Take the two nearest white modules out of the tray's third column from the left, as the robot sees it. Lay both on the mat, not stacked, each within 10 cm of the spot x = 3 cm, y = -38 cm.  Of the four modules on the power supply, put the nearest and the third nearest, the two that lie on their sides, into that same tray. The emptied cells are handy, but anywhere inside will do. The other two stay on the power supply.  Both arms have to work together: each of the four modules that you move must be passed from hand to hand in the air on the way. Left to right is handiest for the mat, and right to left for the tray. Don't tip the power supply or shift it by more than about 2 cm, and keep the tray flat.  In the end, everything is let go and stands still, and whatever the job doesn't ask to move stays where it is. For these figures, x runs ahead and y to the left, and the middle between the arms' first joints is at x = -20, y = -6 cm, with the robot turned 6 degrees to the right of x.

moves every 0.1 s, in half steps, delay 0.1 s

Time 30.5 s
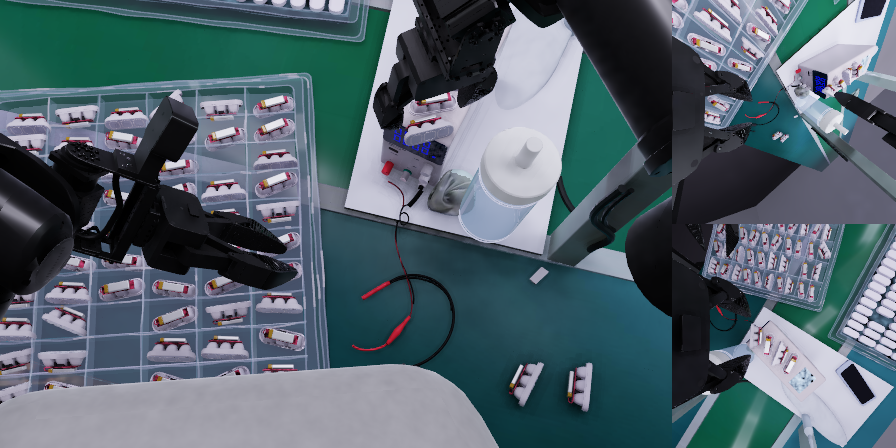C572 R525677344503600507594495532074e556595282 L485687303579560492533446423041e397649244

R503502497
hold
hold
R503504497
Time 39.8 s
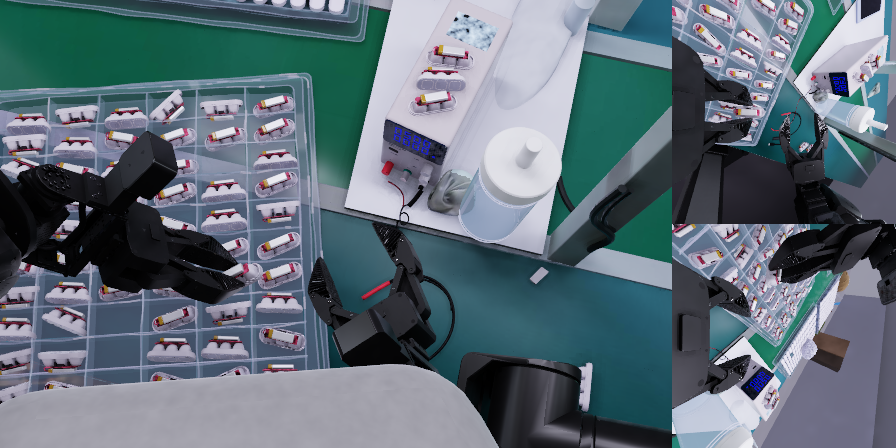C572 R502692315471543585584469544074e595628235 L466695299564577495529470409022e374632244

R554442590467540509500e487490536 L365534461524522535490
R549440591469540510500 L368534464523520533490
R551444592467538509500 L371536465521520535490e450400470
R555446597467540509500 L402548471515516527490e474440478
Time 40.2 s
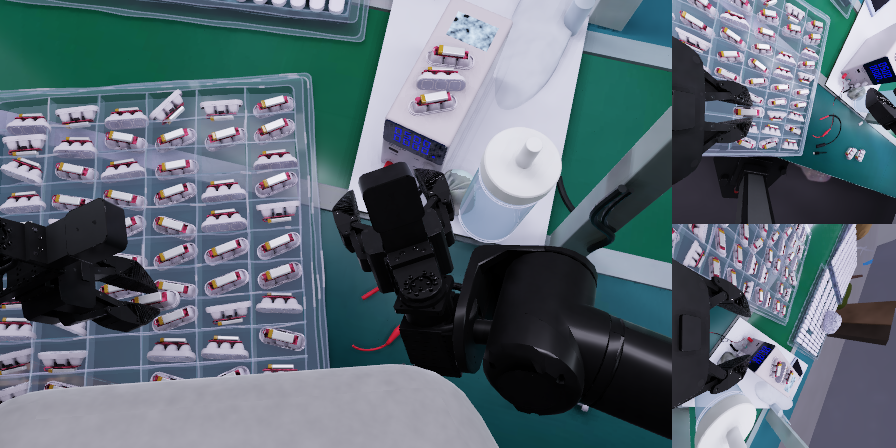C572 R513684330492565576596484524074e593624244 L439702294543590503520494402022e360612238

R555448597467540509500 L431560476508512517490
R548464595469538507500e445480573 L459564486503504509490
R545476595470536506500e435478574 L478566488
R533492579473530509500 L496550493
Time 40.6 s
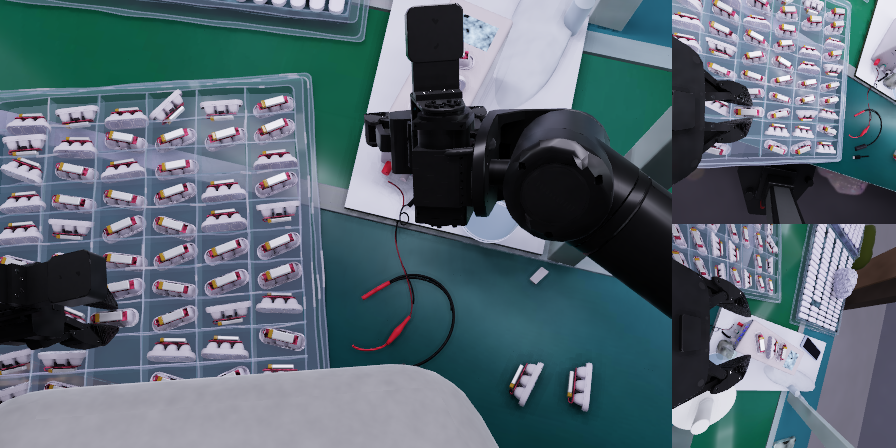C572 R524677348506582558600492500074e584619258 L427713291533594506513502401022e358606236

R530496573479526506500 L500536497
R518500546486516502500 L501518499
R506498524493508501500 L501510499
R501500507
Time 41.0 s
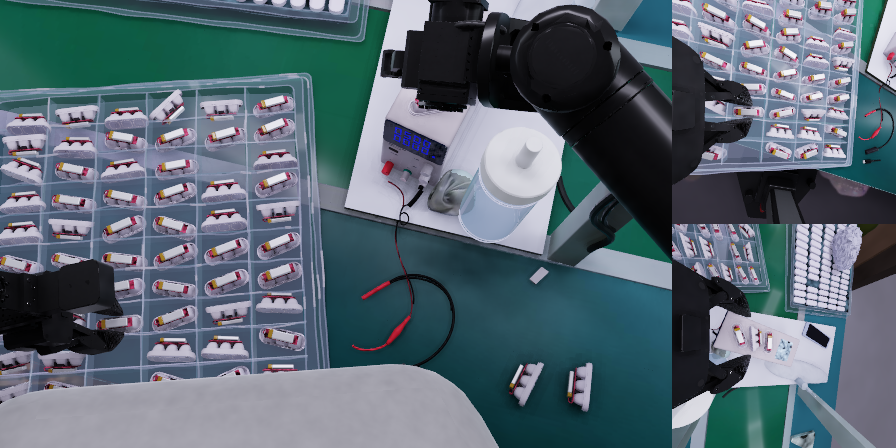C572 R529677359511589545599495486074e575615268 L427719290533594506514501401022e359611235

hold
hold
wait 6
R501502501 L500500500500502500514
R501506501 L500498500500500500509
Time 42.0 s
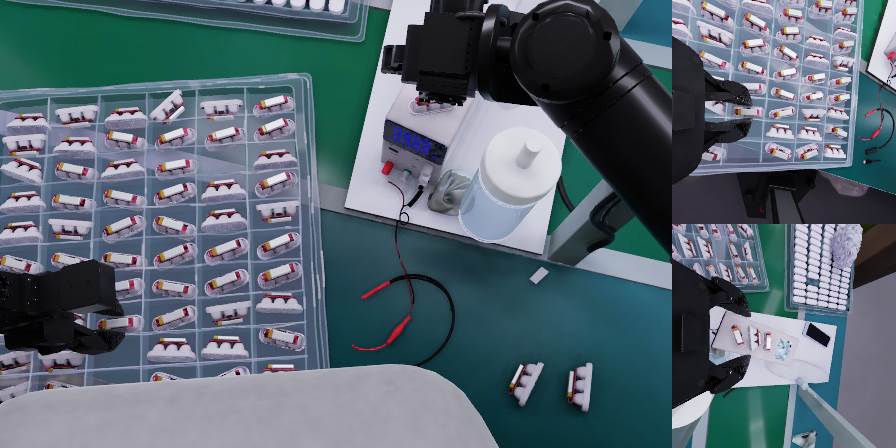C572 R529677360511589544599495485074e574614269 L427719290533594506514501401022e359611235

R508518503 L497498500500500500507
R511528503
R511540500 L499494501
R510544502 L499490501
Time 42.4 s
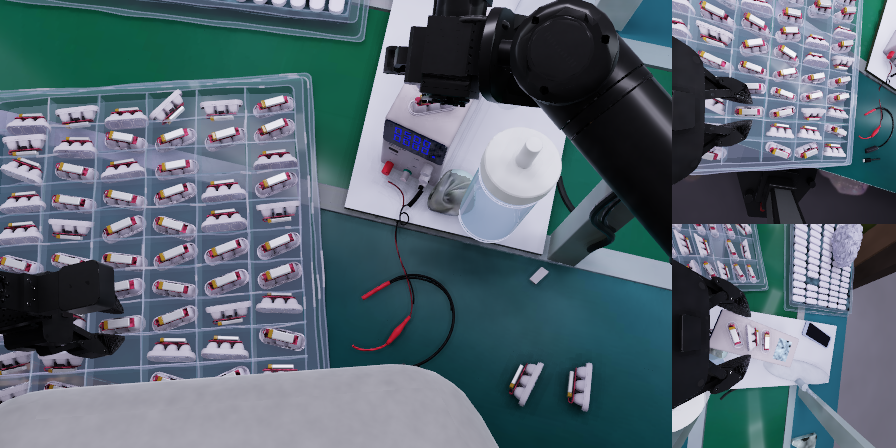C572 R530680361511589545599495485074e574614269 L427719290533594505513501401030e359610235

R506538500 L499468501
R501530499 L499448501
R500518500 L506440503
R501512499 L513442502
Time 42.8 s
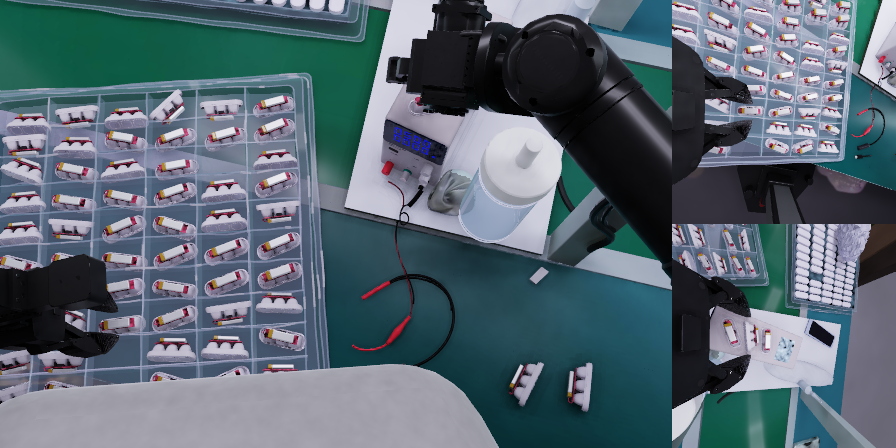C572 R531685362511589544599495485074e573616269 L427712290533594505514500401030e357606236

R501506499499498499476 L515462502
R500506497499498499476 L511478503
R501504499500500500481 L506492500
R500502500500500500490 L504496502
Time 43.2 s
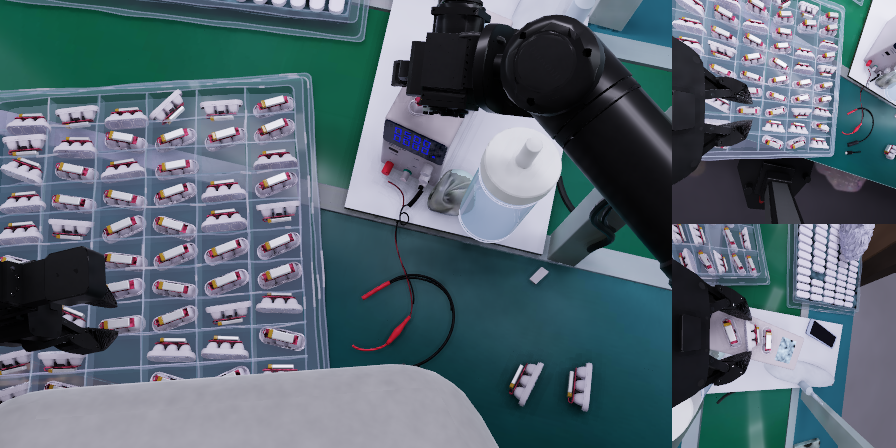C572 R531686362511589544599495486062e573616269 L429706290533594505513501401030e357602237

R501502499500500500490
R501502499500500500490
hold
hold
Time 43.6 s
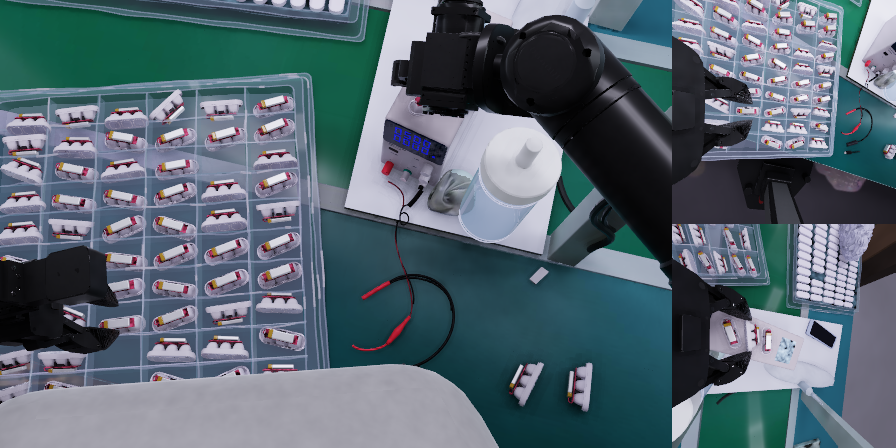C572 R531686362511589544599495486062e573616269 L429706290533594505513501401030e357602237

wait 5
R499498501 L503500500499500499512
R497494500 L506498500497498497512
R489478502 L520496506492496491510
R483462505 L532494511486494485500
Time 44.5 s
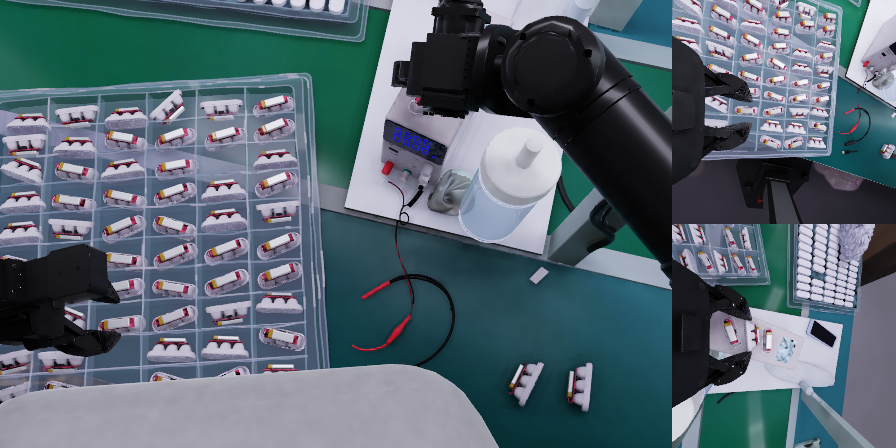C572 R531686361511589543599495485062e573616269 L431705290535594504514499401039e357603237

R473448506503498500490 L552488520481492477500
R473442503504496499490 L566484523476490471500
R467452479513488499490 L573482528473490468500
R463462458520480498490 L575482531473488468500
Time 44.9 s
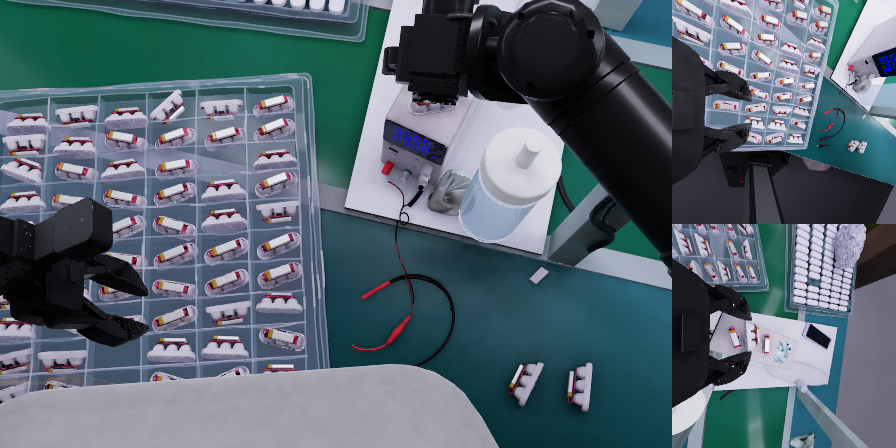C572 R527677361511588546599494487062e573615269 L442703292550586492517481403041e361613239

R460494425526470495490 L575482531471488466500
R454508409533464494490 L577482529471488466500
R448532398534460493490 L575482528470488468500
R444542399536458491490 L577482527470488468500
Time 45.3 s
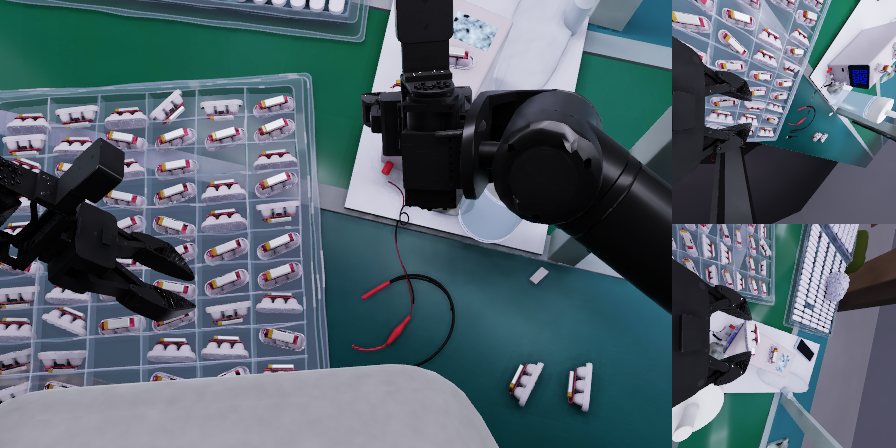C572 R519675348503575566599490507062e584621257 L457699297569569480517457412041e370626244

R444550399534458493490 L575482528471488466500
R443554398533460491490e530540409 L577482527470490465500
R447556399533460491490e521536412 L574482527470490468500e571552524
R443558398531460493490 L573484525471490469500e573548522
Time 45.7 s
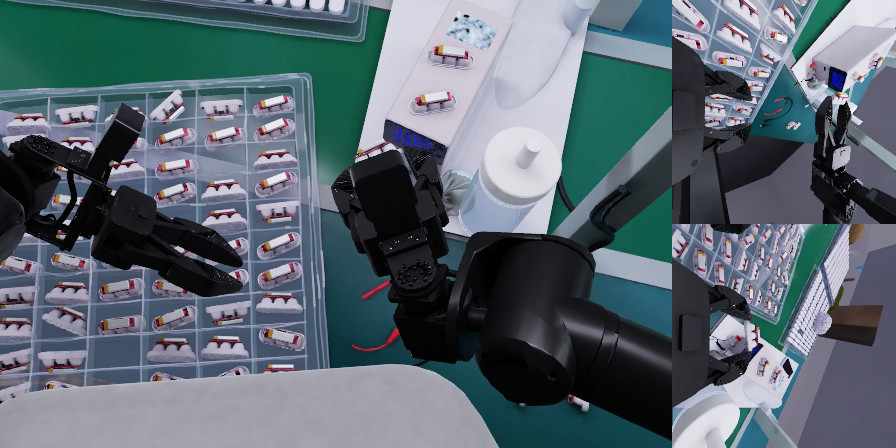C572 R508682331485554583593478530062e592628240 L472695301585546473511436424041e381637250

R450558399533462491490 L562484522478490474500
R447558399533460491490 L547488519481492480500
R461560411526466490490 L527492511488496487500
R469554425522472491490e493520463 L514498506495498494500
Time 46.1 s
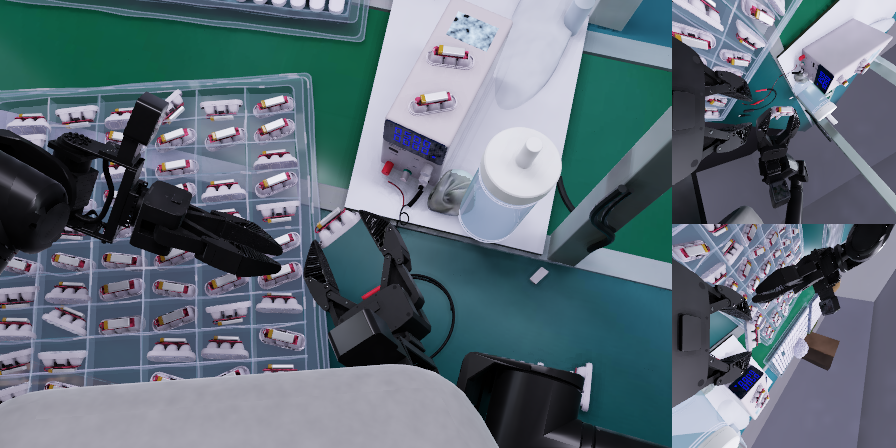C572 R497690313463533587580463547062e595632228 L483692305592527472503424435041e392643253

R480532455514482495490e492516474 L506498503
R491524476506492497490
R496504496
R497504497
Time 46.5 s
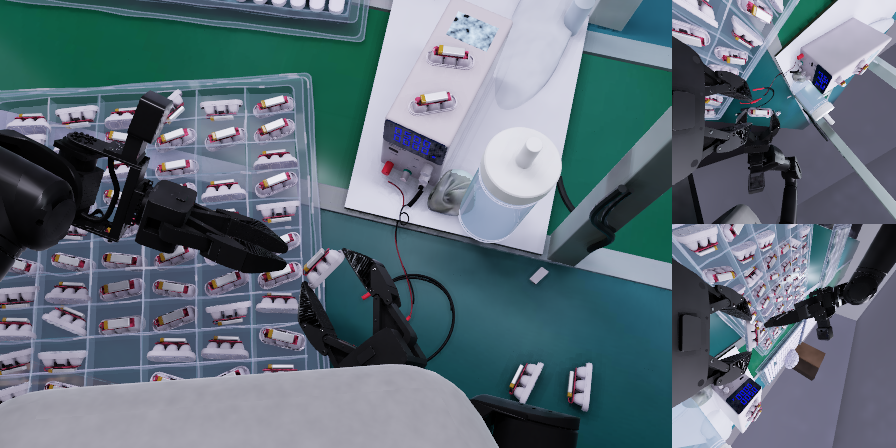C572 R493695305455526585573456552062e594634224 L484692305593525473502423436041e393644254

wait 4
L501502499
L506502497
L521504494499502499500
L533508491
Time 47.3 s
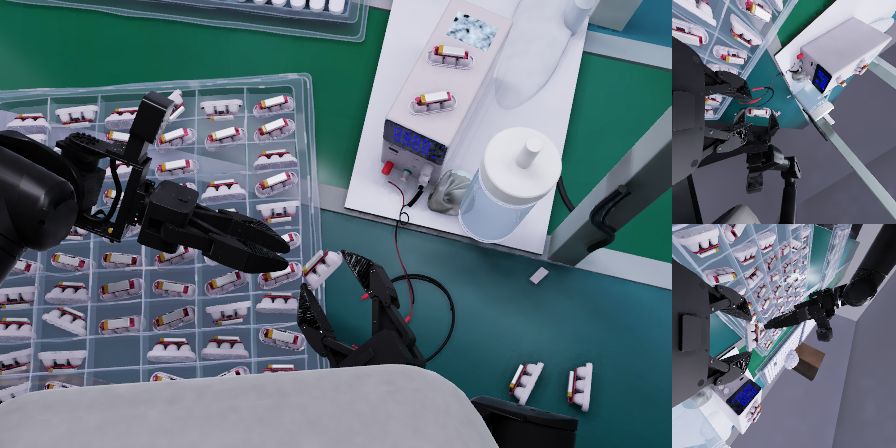C572 R493696305454526585573456552062e594635224 L485692305593525473502423437041e394644254

L543512487500502497500
L543512487500502497500
L536510488
L527506491
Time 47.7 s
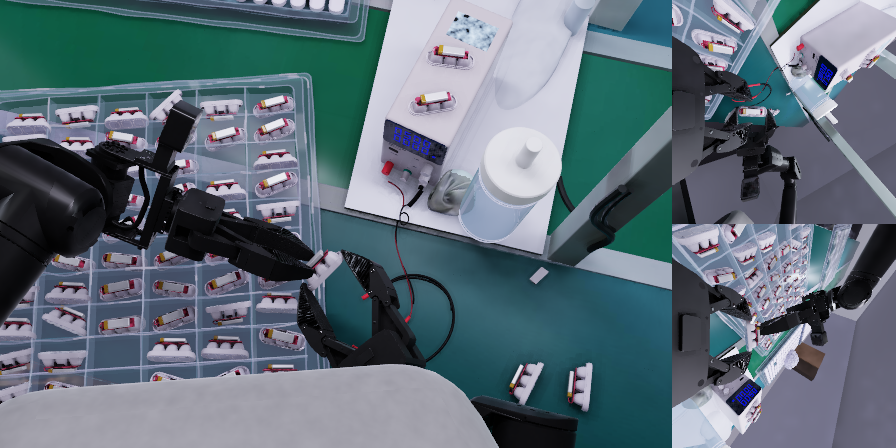C572 R493696305454526585573456552062e594635224 L493694303593523471500422437041e398646254

L514504495
L507502496
L503504497500502500460
L503504497500502500460
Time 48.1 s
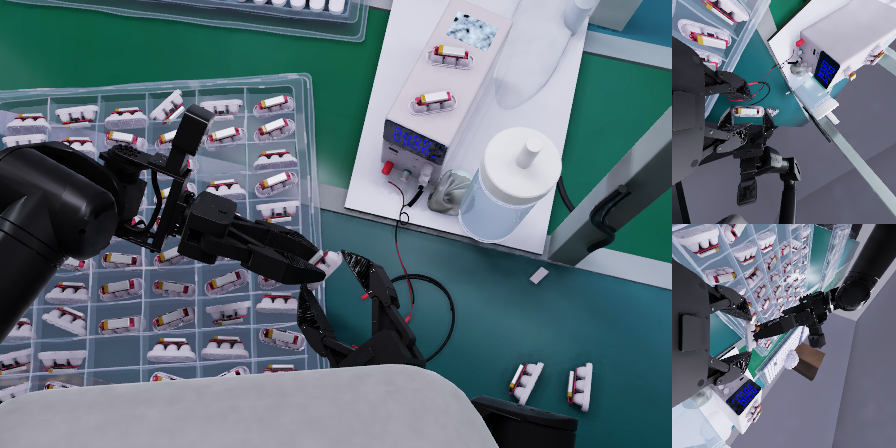C572 R493696305454526585573456552062e594635224 L495694302593523471499422437037e400647254

L501502499500500500467
L501498499500500500478
L501498499500500500478
L501498499500500500478
R500500500500500500514
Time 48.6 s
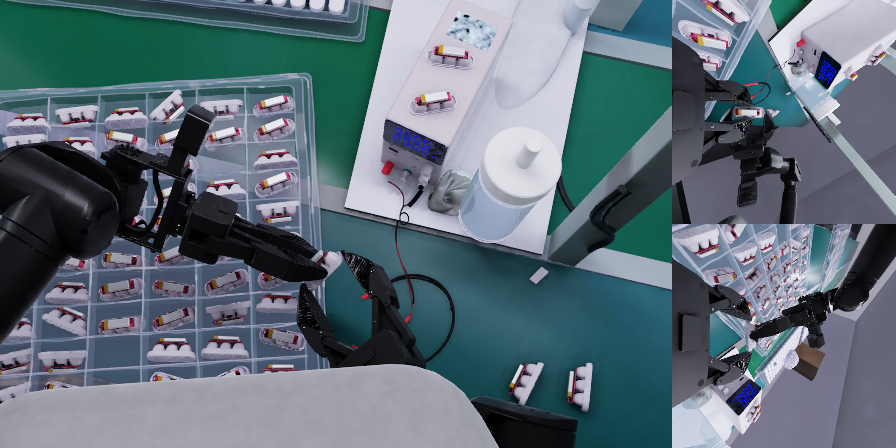C572 R493696305454526585573456552062e594635224 L495695303593523471500422437022e400647255

R500500500500500500514
R501500499500500500511
R501500499500500500505
L494498503
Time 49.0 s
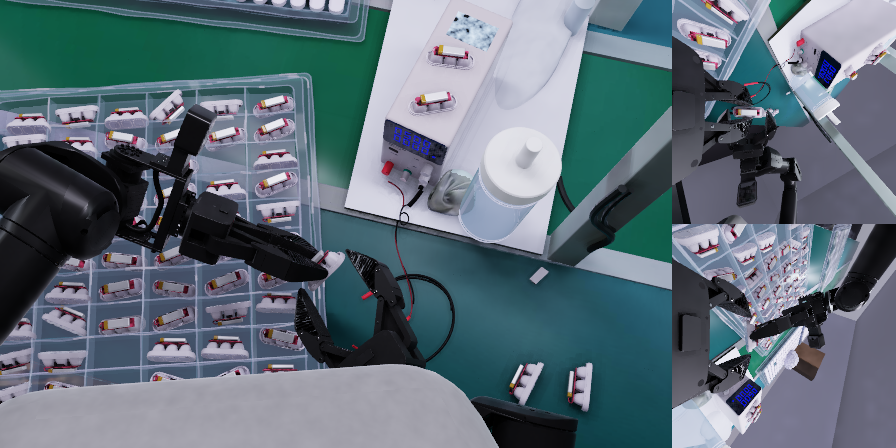C572 R493696305454526585573456552073e594635224 L496694302593523471500422437022e400647255

L489496505
R504496499 L460494504508502509490
R506494500 L435494503514504515490
R519484494 L407504486526508528490
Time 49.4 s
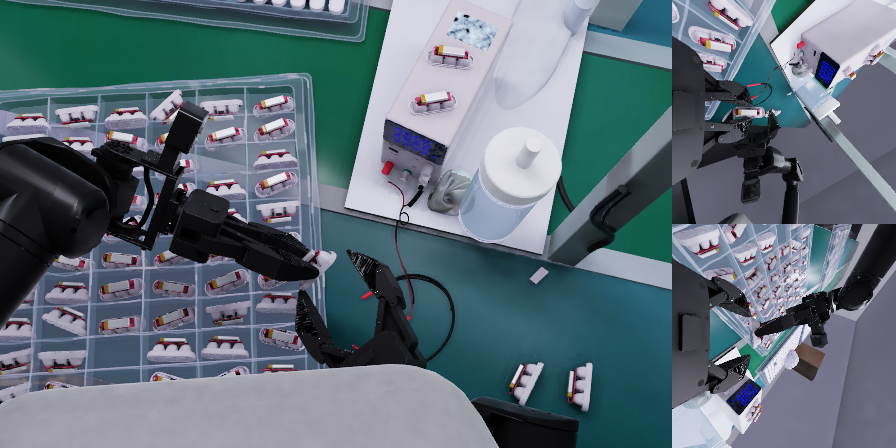C572 R493695304454526585573456552074e594634223 L491693303592527471501424435022e396645254

R533472491 L394516465534510537490
R546462487 L390518452538514541490
R549454485 L389522448537514542490
R553454483 L389520445537514542490e416434436
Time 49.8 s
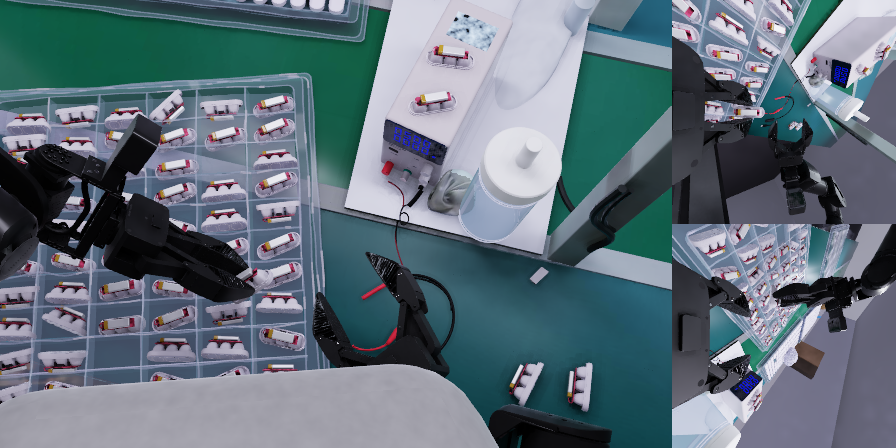C572 R500690302454526585573456552074e600628220 L470697297579556475513444418022e379636246

R552452482 L389520445537514542490e423426432
R553454481 L390518444538512541490
R552452482e534444457 L390520444538514541490
R546458485e527450461 L394522443535514541490
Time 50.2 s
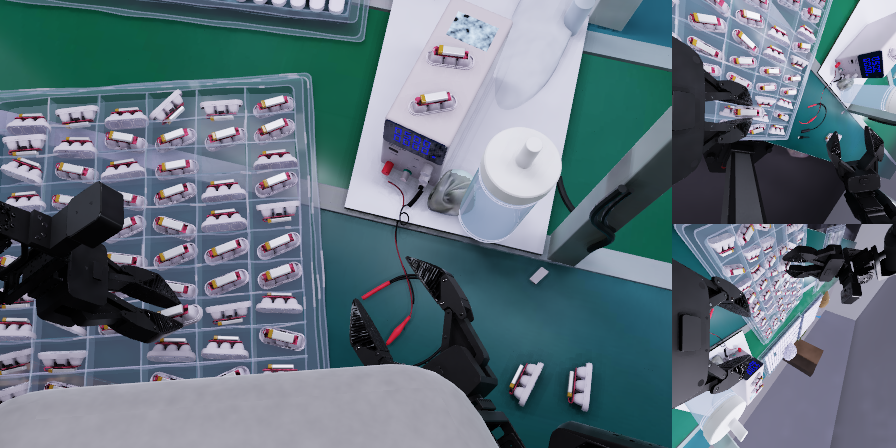C572 R511681298454526585573456553074e608618214 L448701288557582489519474405022e364621234

R540462487 L400524446531512539490
R526476492 L425540455520510528490
R514486498 L447554464512506519490
R506494500 L470560479505502509490
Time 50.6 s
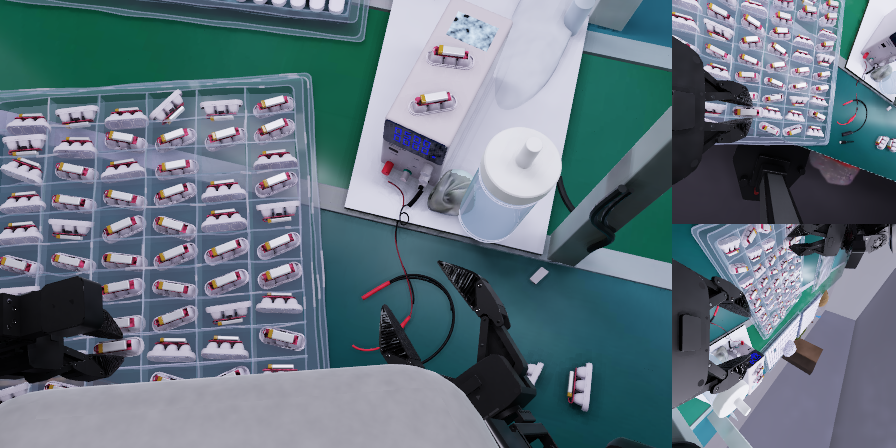C572 R517675295454526585573456552074e612610209 L429709280534594506515501401022e357607225

R501496501 L488560484
L492548497
L496534498
L500518500
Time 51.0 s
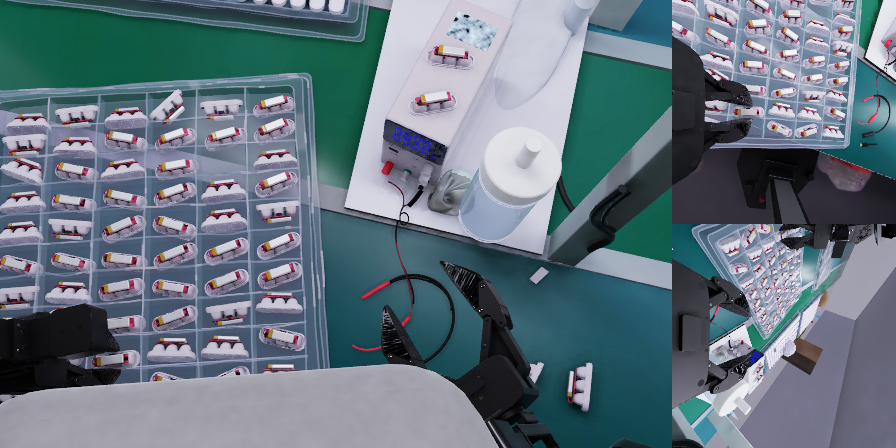C572 R518675295454526585573456552074e612609209 L427718278534594505515501401022e358608225

L500510500
L499504501
hold
hold
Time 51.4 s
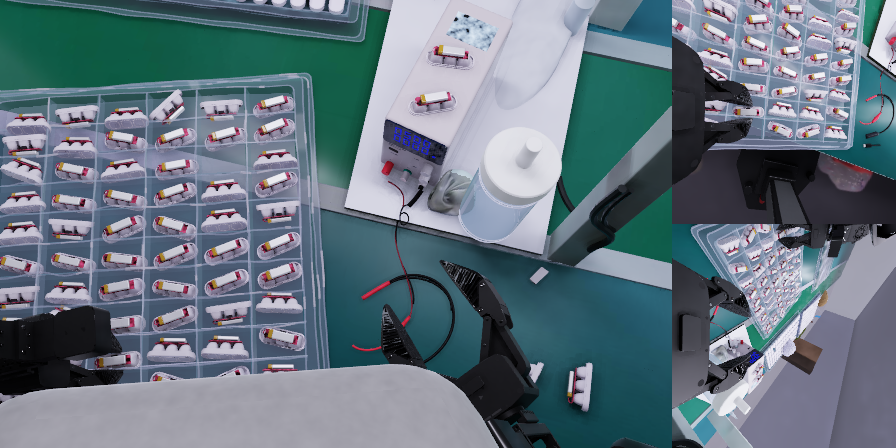C572 R517674296454526585573456552074e612609209 L427720278534594505514500401022e358610226

hold
L499500501501500501514
L499500501501500501509
L501498499500500500507
hold
L501496499
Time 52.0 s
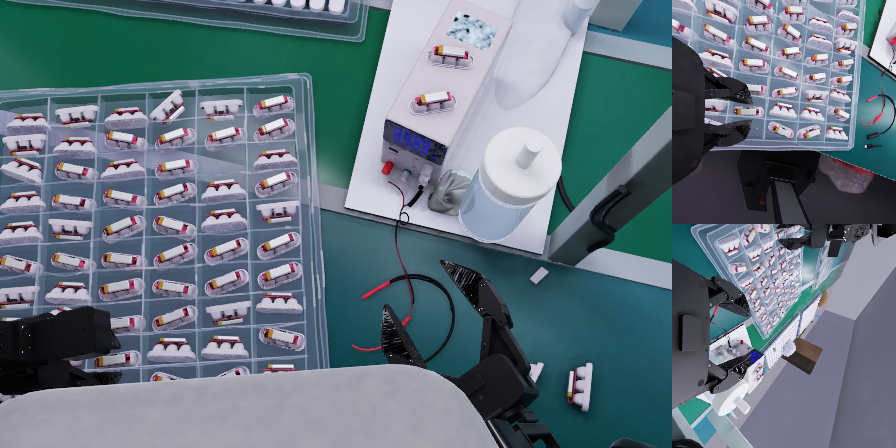C572 R518674296454526585573456552074e612609209 L427720278533594506515501401030e358609225

L501492499
L497472500
L493452501
L483428502
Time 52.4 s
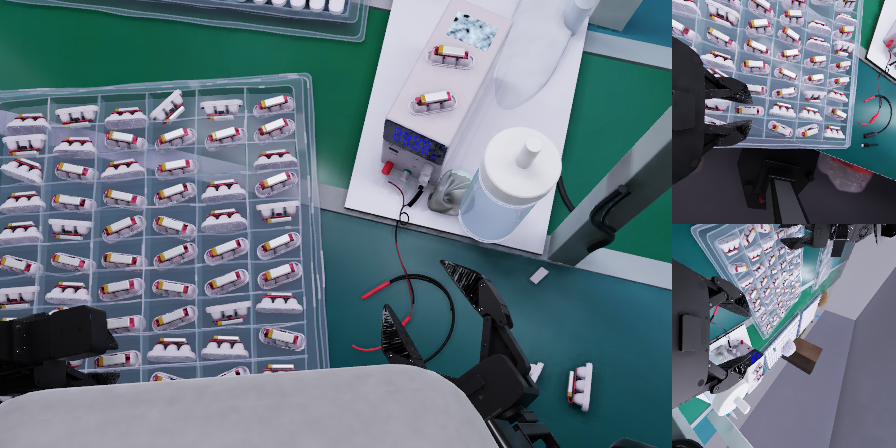C572 R518674296454526585573456552074e612609209 L427716278533594506515501401030e358607224

L473414501
L464418506
L460428507
L472454505
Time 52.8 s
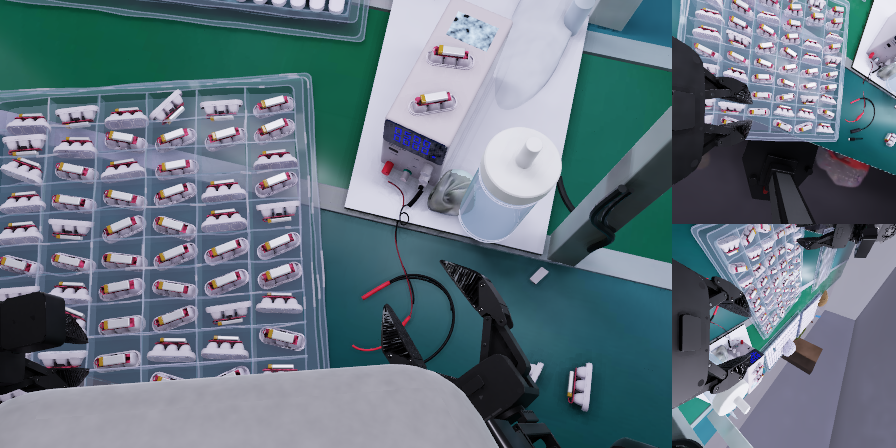C572 R518674296454526585573456552074e612609209 L422701278533594505514500401030e356601216

L484474504
L496490501
L500496500
hold
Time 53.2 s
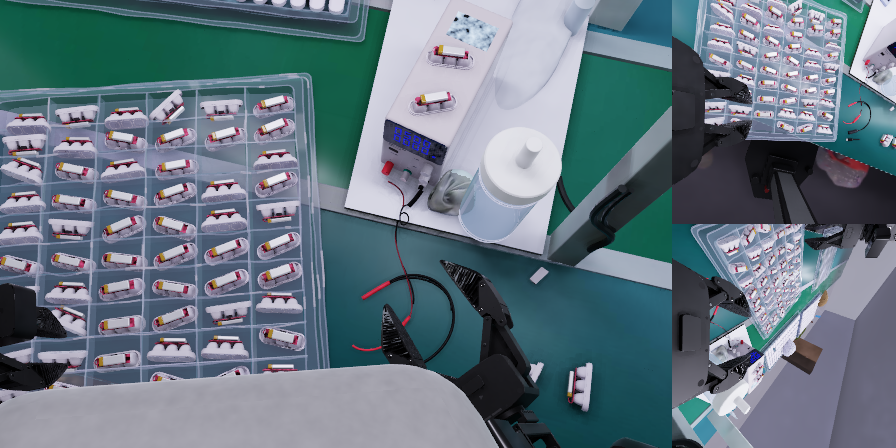C572 R518674296454526585573456552074e612609209 L418696279533594506515501401030e357599210

hold
hold
hold
hold
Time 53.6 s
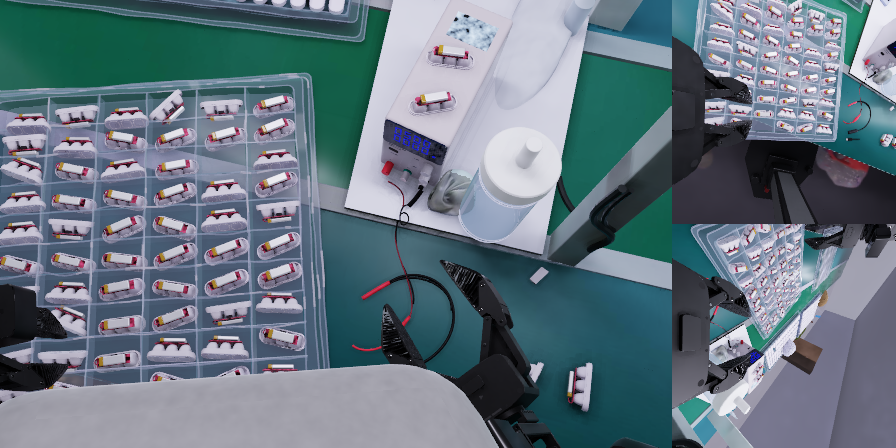C572 R518674296454526585573456552074e612609209 L419696279533594506515501401030e357599210

hold
hold
hold
hold
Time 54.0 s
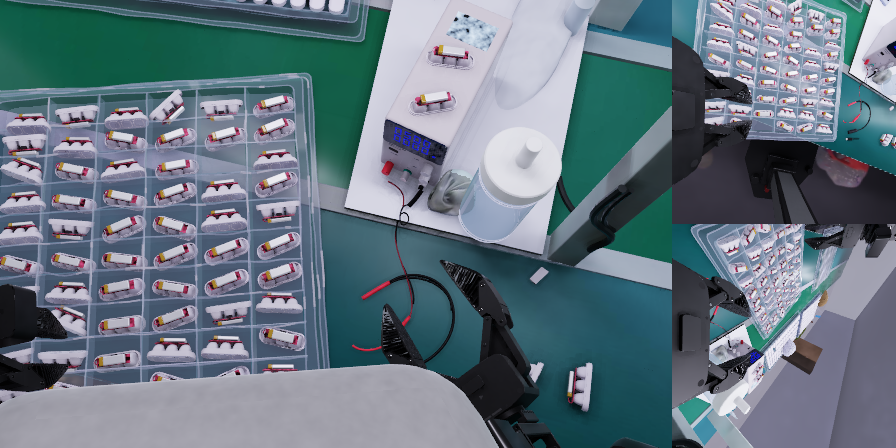C572 R518674296454526585573456552074e612609209 L419696278533594506515501401030e357599210

hold
hold
hold
hold
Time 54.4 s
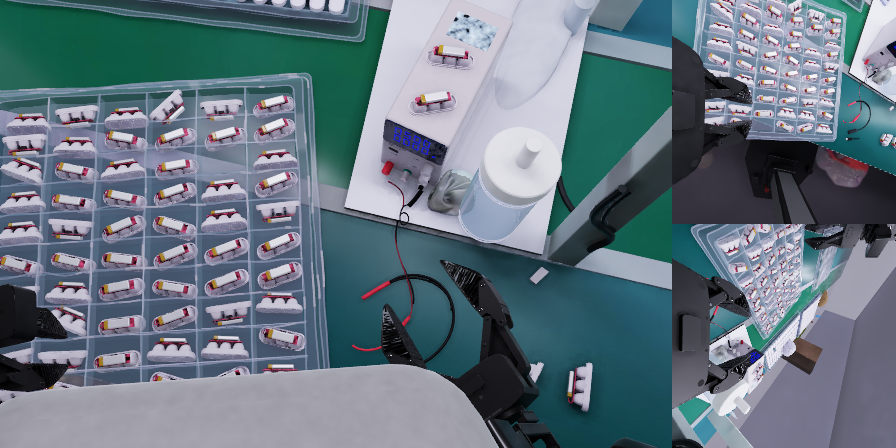C572 R518674296454526585573456552074e612609209 L419696278533594506515501401030e357599210

done
